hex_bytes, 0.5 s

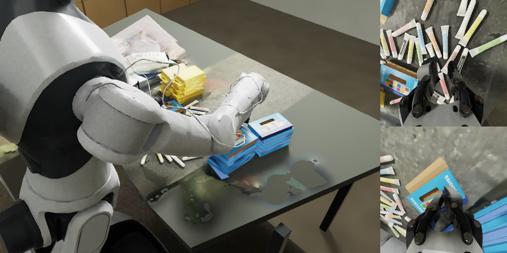R 175 816 926, -9 92 37, 92 23 -33, 0. L -145 798 876, 54 81 -21, -57 18 -80, 18. Camera 844, 0 67 74, 100 0 0

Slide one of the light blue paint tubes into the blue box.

8057F57F18088047F5FFF96D82396287C7EE819E50
